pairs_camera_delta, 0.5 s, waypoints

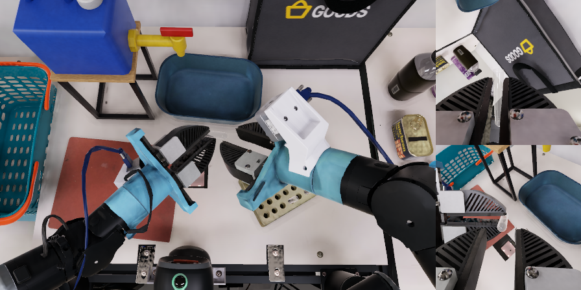R 29 -5 464, -67 -23 71, 66 -63 42, 29. L -23 -14 515, 65 -64 41, -47 -76 -44, 9. Camera 849, 0 -28 -96

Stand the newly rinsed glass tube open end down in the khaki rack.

R: position x=-1 y=-2 z=-2 rotation rx=+0.3 ry=-0.4 rz=+0.0 grip=+1 | L: position x=+1 y=+4 z=+5 rotation rx=-0.8 ry=-0.7 rz=+0.8 grip=-9
